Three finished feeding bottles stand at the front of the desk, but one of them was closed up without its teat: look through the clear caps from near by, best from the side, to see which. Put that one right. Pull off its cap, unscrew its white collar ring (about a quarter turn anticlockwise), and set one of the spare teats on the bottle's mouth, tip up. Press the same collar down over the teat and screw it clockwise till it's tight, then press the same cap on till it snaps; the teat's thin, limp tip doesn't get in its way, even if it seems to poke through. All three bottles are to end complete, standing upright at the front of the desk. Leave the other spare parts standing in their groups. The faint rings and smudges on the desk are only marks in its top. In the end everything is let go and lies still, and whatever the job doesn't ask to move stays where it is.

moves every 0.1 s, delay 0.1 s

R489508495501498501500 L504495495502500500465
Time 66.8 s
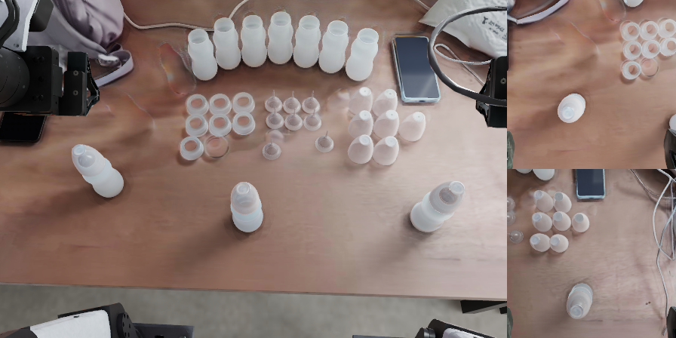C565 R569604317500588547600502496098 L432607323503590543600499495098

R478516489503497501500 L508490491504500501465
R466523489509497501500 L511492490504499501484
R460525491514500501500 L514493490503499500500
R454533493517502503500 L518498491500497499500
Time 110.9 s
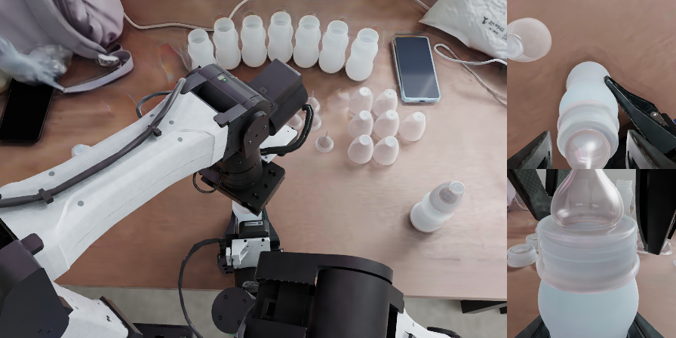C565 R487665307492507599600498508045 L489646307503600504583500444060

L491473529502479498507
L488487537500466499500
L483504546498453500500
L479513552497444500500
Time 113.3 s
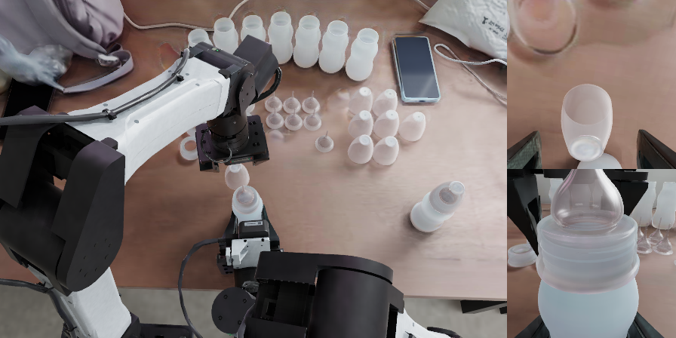C565 R487665307492507599600498508045 L482669326499600499599502517063

L498525495
L498518496
L499511497
L499506497
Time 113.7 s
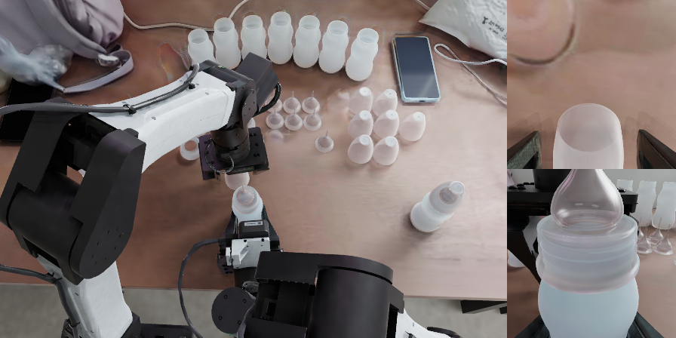C565 R487665307492507599600498508045 L482675325498600498599503517063

L499504498
L499503498
L499503498500500500494
L499503498500500500494
L499502498500500500487
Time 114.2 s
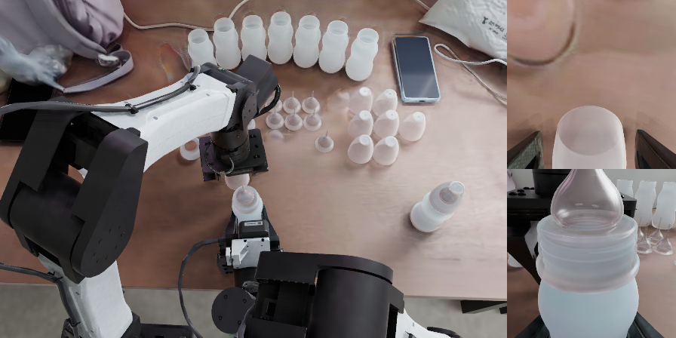C565 R487665307492507599600498508045 L482676325498600498599503517055

L500501499500500500487
L500500499500500500487
L500499500500500500487
L500499500500500500487
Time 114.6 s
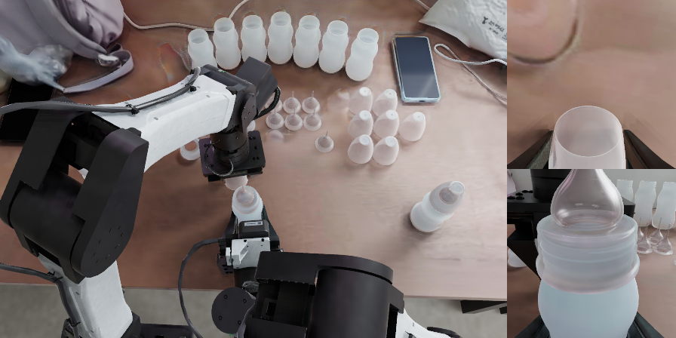C565 R487665307492507599600498508045 L482676325498600497599503517043

L500499500500500500487
L500499500500500500494
L500499500500500500494
L506478509505500497494
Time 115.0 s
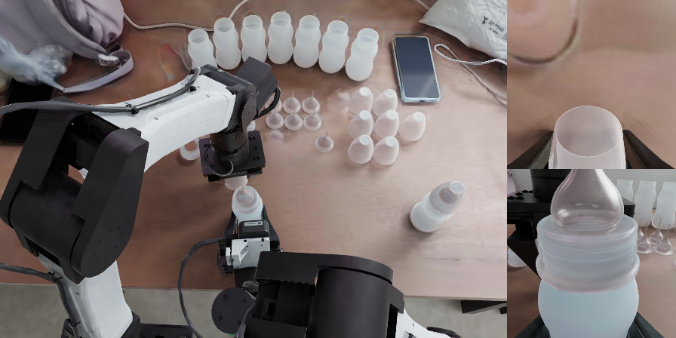C565 R487665307492507599600498508045 L482676325498600497599503517043

L511458519510500494504
L512439518511500494500
L511426515511500494500
L509417505509500494500
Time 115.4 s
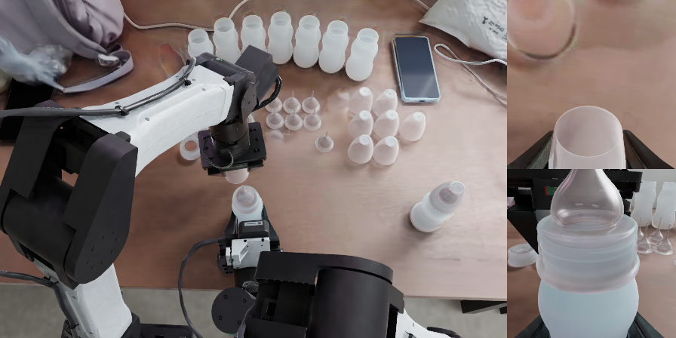C565 R487665307492507599600498508045 L483665326499600500599501517043

L507415498508500495500
L509415488508500495500
L511416481508500494500
L513430472507500494500
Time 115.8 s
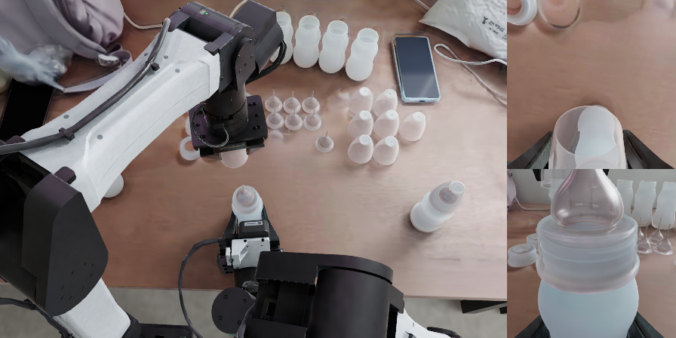C565 R487665307492507599600498508045 L484639318500600501599500515043

L515444467507499494500
L510477465503498497500
L505503468500497500500
L499517479499497501500
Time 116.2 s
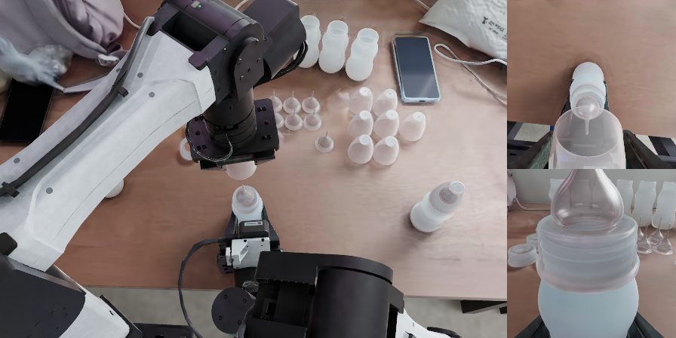C565 R487665307492507599600498508045 L487632308501600502599499514043

L498520490
L498515498
L498511499
L499513500500499500500
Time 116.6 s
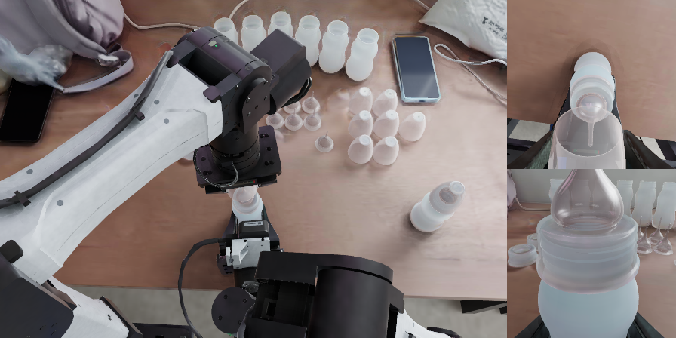C565 R487665307492507599600498508045 L487641305499600499599501516043

L499517501498500502500
L499512501
L499508501
L499503501
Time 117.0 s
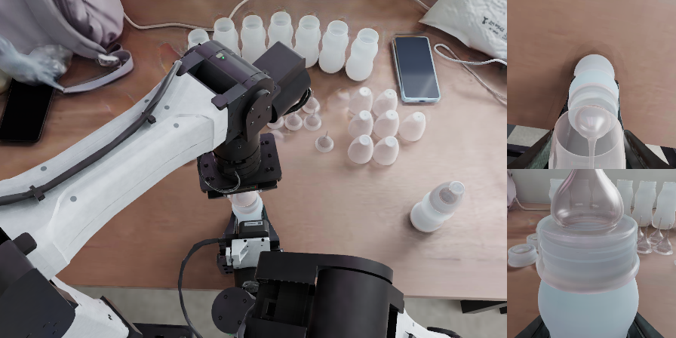C565 R487665307492507599600498508045 L487645305497600498599503516043

hold
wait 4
L500502501
L500504500
L501505500499500500500
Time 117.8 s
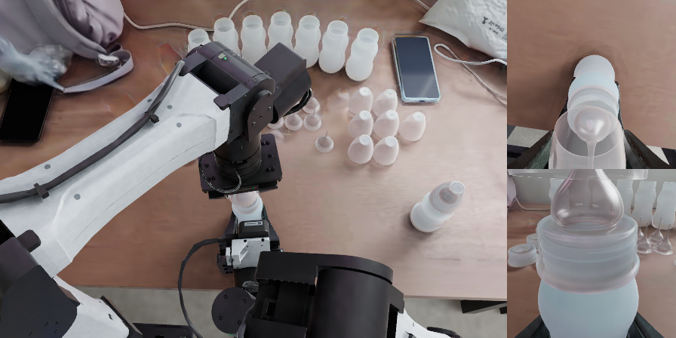C565 R487665307492507599600498508045 L487646305497600498599503516043

L501505500
L501503500
L500502499
hold
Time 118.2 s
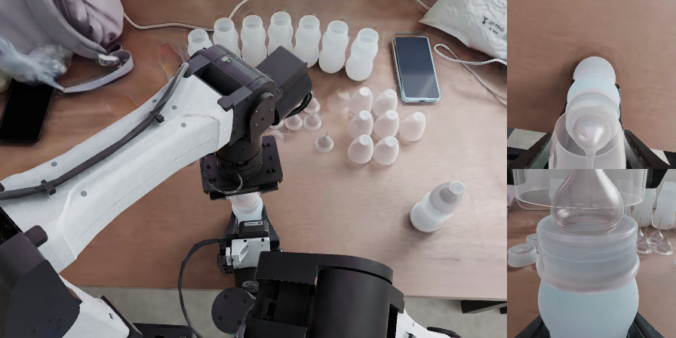C565 R487665307492507599600498508045 L487647305497600497599504516043

hold
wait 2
L501502499
L501504499
L501505499
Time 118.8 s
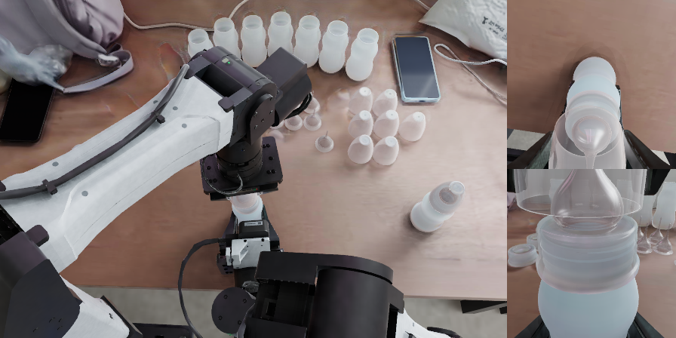C565 R487665307492507599600498508045 L487648305497600497599504516043

L501506499
L500507499
L500508499
L500511498
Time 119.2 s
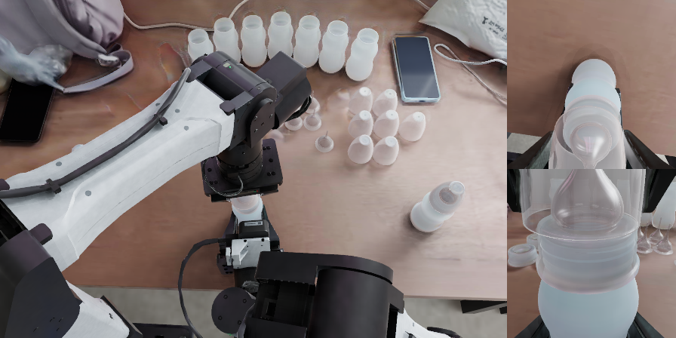C565 R487665307492507599600499508045 L487649306498600498599502516043

L500514498
L499517498
L498520498
L498520498497500502500
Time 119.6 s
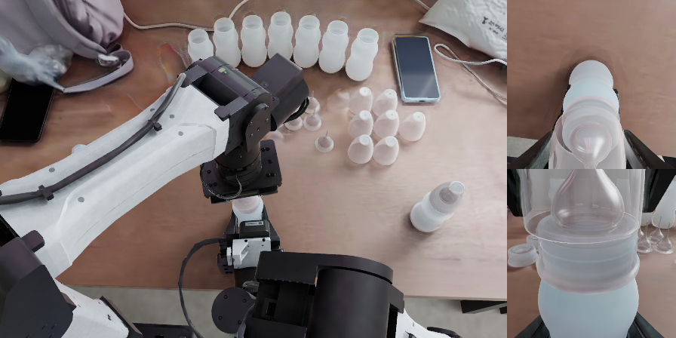C565 R487665307492507599600499508045 L488649306500600500599500516043

L498523498496500503500
L500500500500500500500
hold
hold
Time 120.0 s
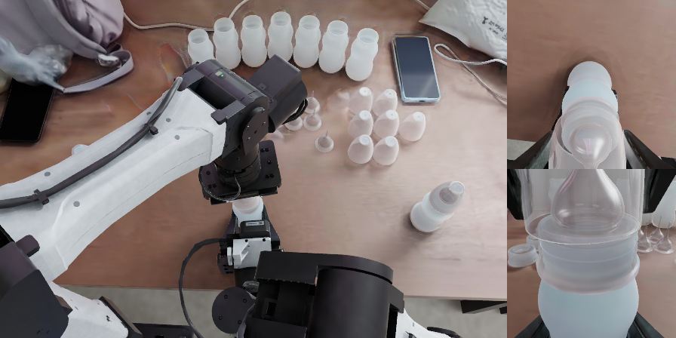C565 R487665307492507599600499508045 L488649306501600501599499516043

hold
L505488506501500499500
L510474511503500497500
L510468511502500498500
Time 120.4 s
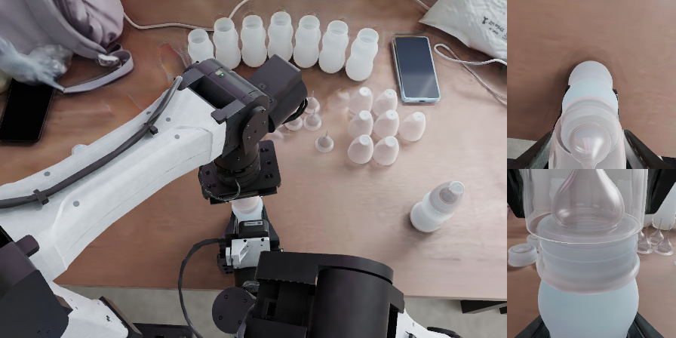C565 R487665307492507599600496509045 L488647307500600500599500516043

L509466509502500498500
L506474505
L505481504
L500490498
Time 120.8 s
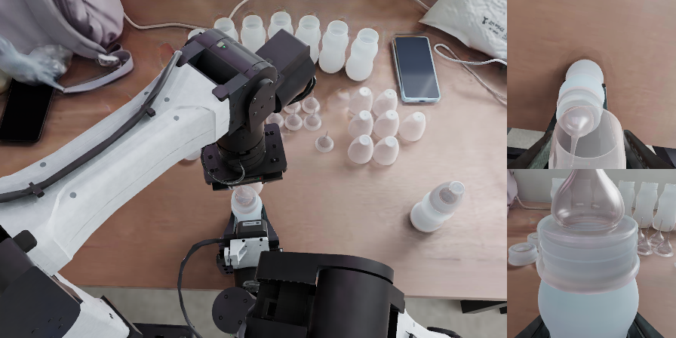C565 R487665307492507599600496509045 L489641307500600500599500516043

L495497493501500499500
L494500492
L496500494
L500504499500500499500
